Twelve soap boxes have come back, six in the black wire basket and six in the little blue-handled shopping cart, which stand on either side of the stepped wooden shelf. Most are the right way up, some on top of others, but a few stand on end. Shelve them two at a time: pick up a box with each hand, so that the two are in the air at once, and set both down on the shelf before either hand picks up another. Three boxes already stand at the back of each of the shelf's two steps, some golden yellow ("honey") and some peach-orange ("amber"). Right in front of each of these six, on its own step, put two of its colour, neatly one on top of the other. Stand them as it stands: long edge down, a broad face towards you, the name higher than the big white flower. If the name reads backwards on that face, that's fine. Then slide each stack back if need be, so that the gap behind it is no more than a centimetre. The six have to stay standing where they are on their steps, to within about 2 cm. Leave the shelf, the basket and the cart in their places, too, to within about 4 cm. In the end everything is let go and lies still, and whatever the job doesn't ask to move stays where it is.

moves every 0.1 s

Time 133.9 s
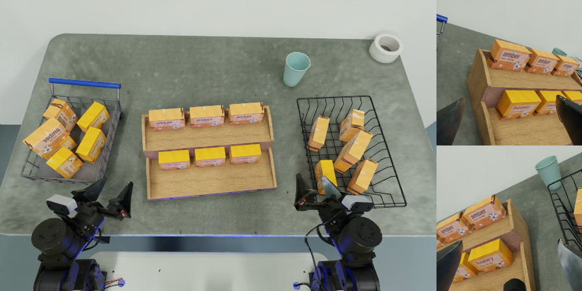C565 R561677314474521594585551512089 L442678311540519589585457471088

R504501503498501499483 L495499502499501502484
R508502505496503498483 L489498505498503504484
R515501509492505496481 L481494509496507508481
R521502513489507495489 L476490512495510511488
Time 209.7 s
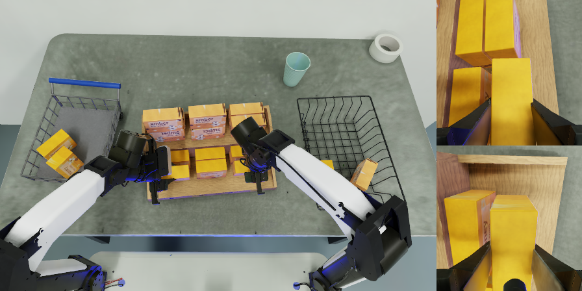C565 R526700329498598522511522403033 L475700324556579525511523403033

hold
hold
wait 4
R499504501 L500503501
R498508502 L501506503500501499490
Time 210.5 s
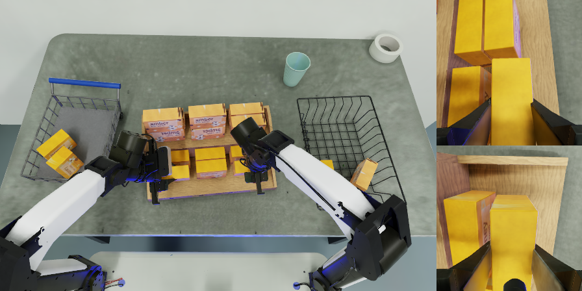C565 R526702330499598522511522403033 L475702324555580525511523403033

R498511502 L501508503
R498510502 L501508503
R498508502 L502506502
R499506502 L502504502
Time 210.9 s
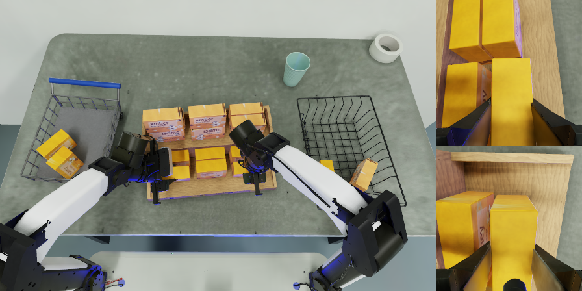C565 R526705330499598522511522403033 L475705325555580525510523403033

R499504502 L501502501
R500503501500501500490 L501502501
R500502501500501500514 L501501500499500498514
R500501501500500500513 L501500500499500498513
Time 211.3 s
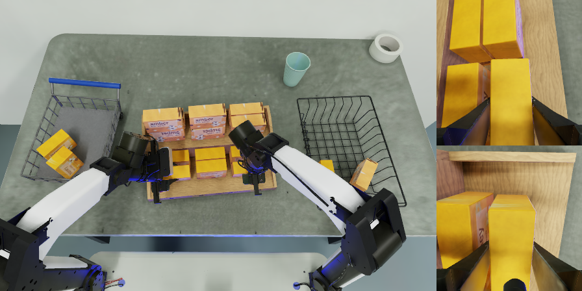C565 R526706331499597522511522403040 L475705325556579525510523403040

R500500500500500500509 L500500499499500499509
L499501498
L499501498
L499501498
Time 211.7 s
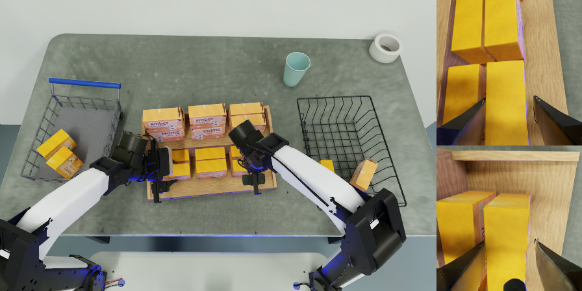C565 R525706331498597523511523403045 L475705325557578525510523403044

R501493499 L499497499
R501485500 L499492499
R504480500499494499500 L497484499499498500500
R508478499498489498500 L495478500499497499500
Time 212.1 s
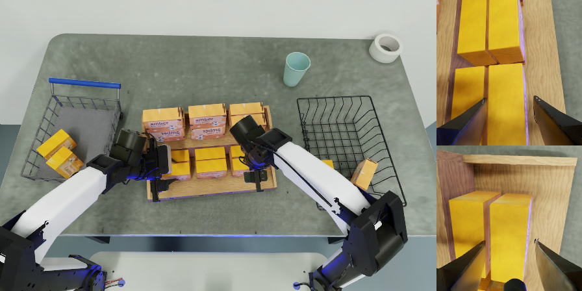C565 R527701331499597522514522404045 L475701326557578525511523403044

R516484497497483498500 L483481499498492498500
R523490496497479498500 L472487498497488498500
R526495496497478498507 L465491496496487498517
R525497496497478498507 L463492496496488497517
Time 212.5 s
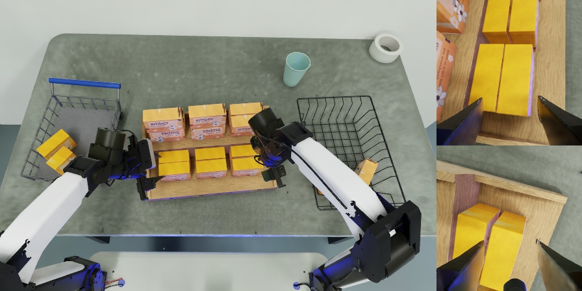C565 R536697331497598518536518408049 L464695326555577532526520406056

R518498496498483499500 L472494496497492498509
R518497496498483499500 L473495496498493498500
R521497497498482499500 L468494496498492498500
R519498498498484499500 L472494497498493498500
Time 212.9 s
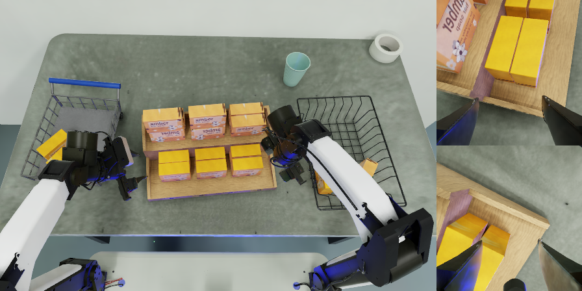C565 R544696330496599515553514417051 L452693325553577536538517409061

R519498497498483499500 L473494496498493498500
R522498497498482499500 L469492497498492497500
R519498497499484499500 L473493497499493498500
R519498497499483499500 L473494496498493498500
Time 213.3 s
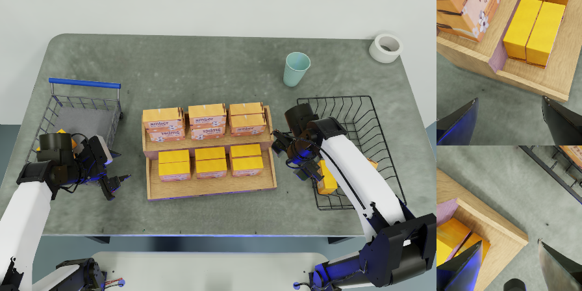C565 R553696329496599511568511428051 L440691325551576541549513414061

R522497498499482499500 L469492496498492498500
R520498499499485499500 L473493497499494498500
R519498498499484500500 L474494496498494497500
R522497498499482500500 L469494496498492497500
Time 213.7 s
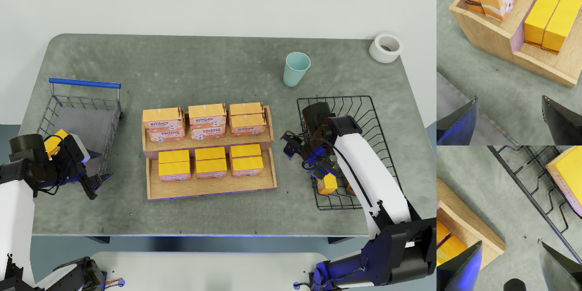C565 R562696328496600508581508441051 L428688324548575545559511420061

R518497499499484500500 L474495497498493498500
R518497500499483499500 L474495496498494498500
R521498500499481499500 L469493496498492497500
R519499499499484499500 L474495496498493498500
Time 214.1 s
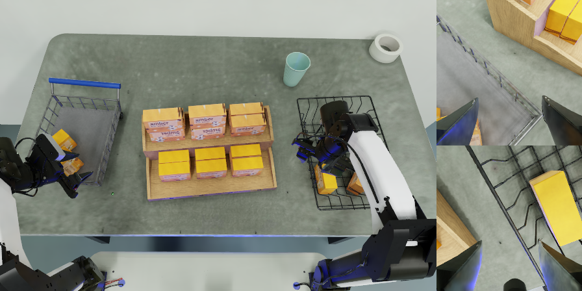C565 R570696328497600505591505458051 L416686324544575549568508427061

R518499500499484500500 L475496497498494497500
R521500500499482499500 L470496497498492497500
R517500500500484500500 L474497497499493498500
R515502500500484499500 L479497497499495498500
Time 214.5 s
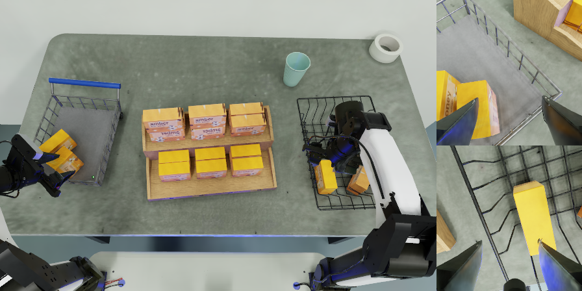C565 R578696327498600502597502475051 L405685323541575552575505434061

R515503501500485499500 L480498498498495497500
R514504501499486499500 L482499498498495497500
R509502501500490500500 L489499498499497498500
R505503501501492500500 L491499498500498498500
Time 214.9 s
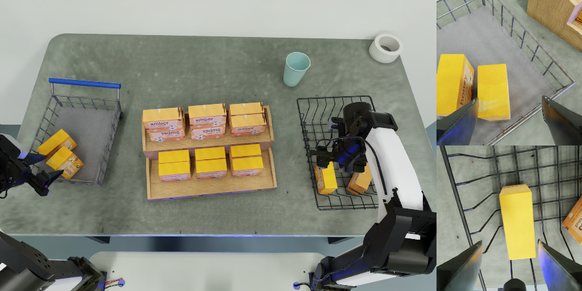C565 R583698326499600500599501489051 L398685323539575554579502439061

R504504501501492500500 L492499498499498498500
R504505502500493500500 L493499498499498499500
R504504503501494500500 L494499499499498499500
R503504502501494500500 L494500499
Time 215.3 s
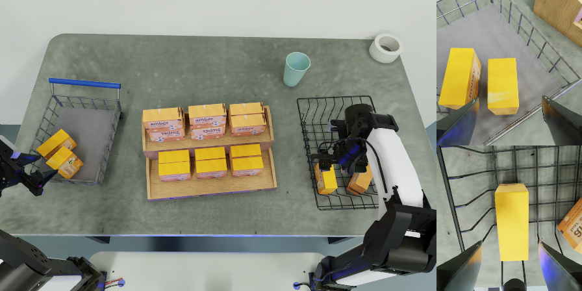C565 R585699326500600498600500497051 L394684323538575555581502441061

R502504502501494500500 L494500498499498498500
R502504502501495500500 L494500498
R501504502501496501500 L496499498499498499500
R500502503
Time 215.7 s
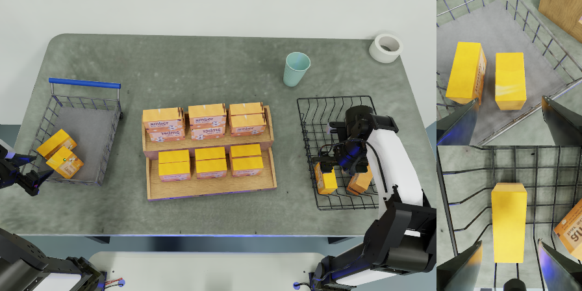C565 R586701325501600498600499502051 L392684323537575555582501443061

R499501503
R499500503
R499500503
R498500503
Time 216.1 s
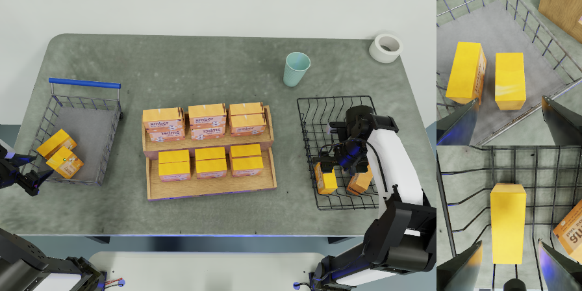C565 R586701326501600498600499503051 L392684323537575555582501443061

R498500502
R498500501
hold
hold
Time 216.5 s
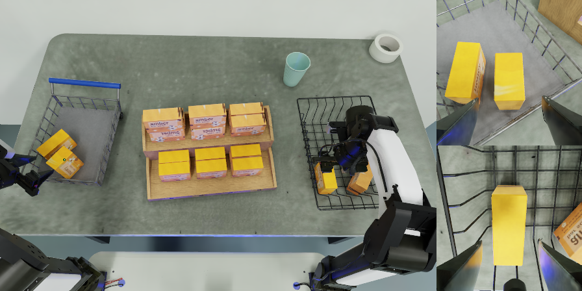C565 R586701326500600499600500503051 L392684323538575555582500443061

hold
hold
R499503501 L501505502
R499507501 L502509504500500499500
R499514502501500500500 L504517508
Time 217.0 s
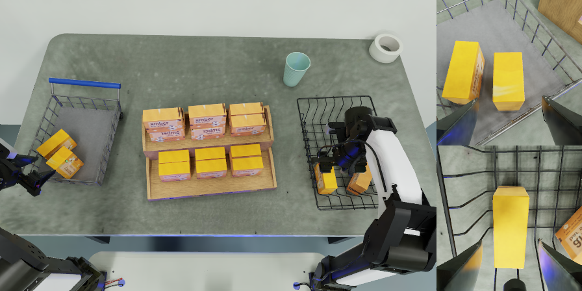C565 R585703326500600499600500503051 L393686323538575555582500443061

R498520502502501500500 L505522511500500499500
R499520503 L505522512
R500517503 L503518511500499499500
R500513503 L502514508
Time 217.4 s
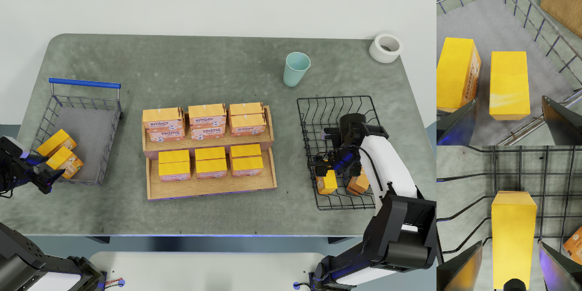C565 R585710326500600500600500503051 L395693327539574555583498444061

R500510502 L502512506
R500507501 L502509505
R500505500 L501507504
R500503501500501500468 L500504502500500501460
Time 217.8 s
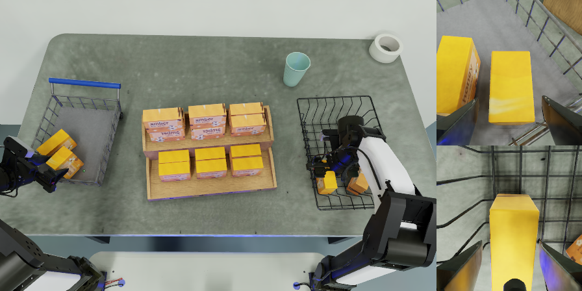C565 R585712327500600501600500503045 L395696328539574555583498444054

R500502500500501500468 L500503501500501500460
R500501500500501500481 L500502501500501500472
R499501500500500500485 L501502501500500500485
R499501500500501500486 L501502501500500500486
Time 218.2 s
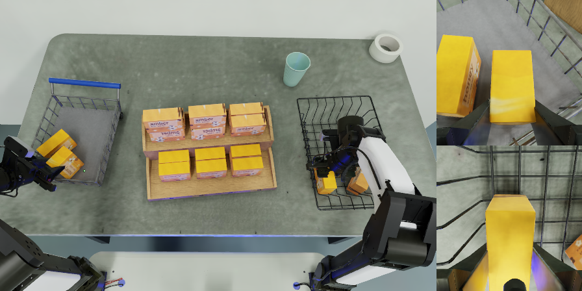C565 R585712327501600501600499503034 L395696328538574555583498444033

R499501500500501500486 L501502501500501500486
R499496500 L501497500
R499491500 L501491500
R499481500 L501482500
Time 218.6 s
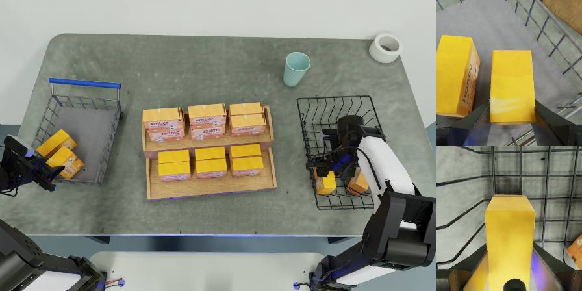C565 R585711327500600501600500502033 L395695328539575554583497444033

R501472500 L500473501
R501480500 L501479501
R501491498 L502490500
R501497498 L501496500
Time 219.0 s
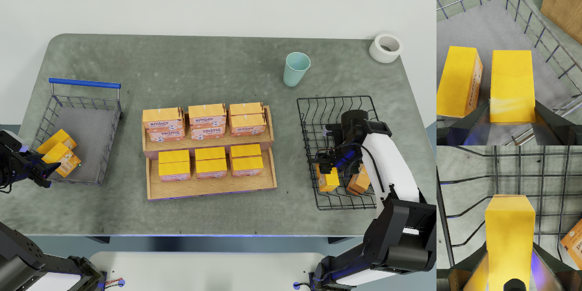C565 R585706327500600501600500502033 L395690328539575553583497444033

R502497500 L501496501
R502497500 L501496501
R502497500 L500496501
R502497501 L500496501
R502498501 L500497501
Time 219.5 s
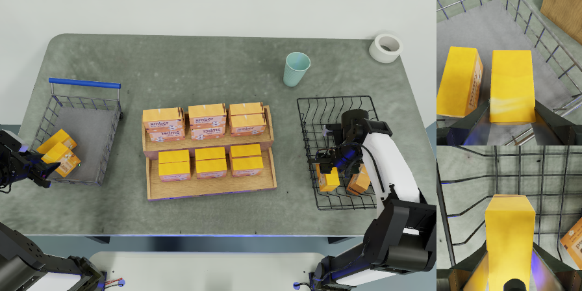C565 R585705327500600501600500502033 L395690328539575554583498444033

L501498501
hold
hold
hold
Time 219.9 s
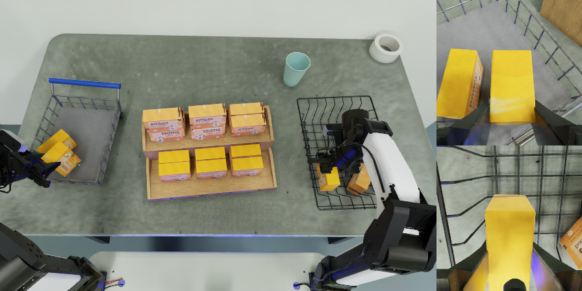C565 R585705327500600501600500502033 L395689328539574554583498444033

hold
R501497500 L503497501498498499490
R501495501500502500490 L505495503497496498490
R503490502500505500490 L510491505492492496490
R504487502499507500490 L513489506489489494490
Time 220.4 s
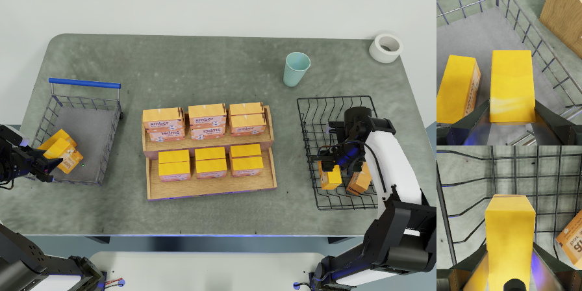C565 R586702328500600502600500499033 L398686330539575553585492448033

R505482502499510501490 L516487506486486493490
R504480501499512501490 L516487505484484492490
R501479501499513501490 L516487503484483492490
R498480501498514500490 L516488501484483492490
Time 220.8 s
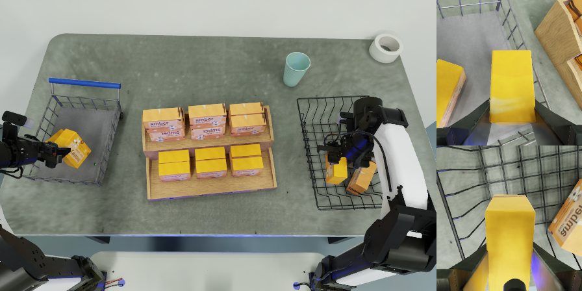C565 R587693329501600502599500485033 L405680333539580547591476466033

R494482501498515500490 L517489499483484493490
R490485500498515501490 L517490498483484493490
R487488500498515501490 L517492497483483493490
R484491501499515501490 L517494497483483493490
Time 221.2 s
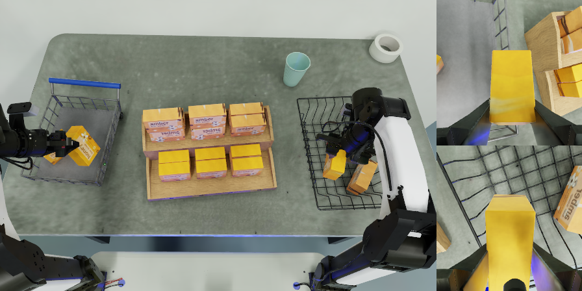C565 R583687330500600501595500469033 L413675333539584538592462489033

R481494501499515500490 L517496498484483493490
R480496501499515500490 L517498497484484493490
R479498501499515500490 L517500497484484493490
R479499501499516500490 L517501497484484493490
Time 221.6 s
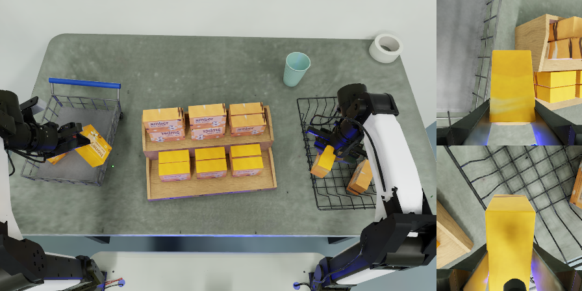C565 R575685330500600501588501453033 L421673333543585530587452514033

R478500501499516500490 L517504497484484494490
R478501502499516500490 L517505497484484494490
R477502502499515499490 L517507498484483494490
R477502501499515499490 L518507498484483494490
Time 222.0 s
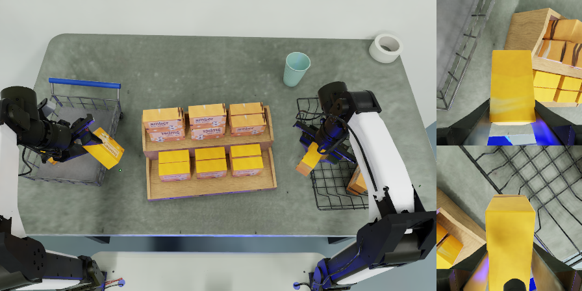C565 R566685331500600501579501438033 L428674332546586523576448539033

R477502501499516499490 L519508498485484494490
R478502501499516499490 L519509498485484494490
R478502501499516499490 L519509499485484494490
R478502501499516499490 L519509499485484493490
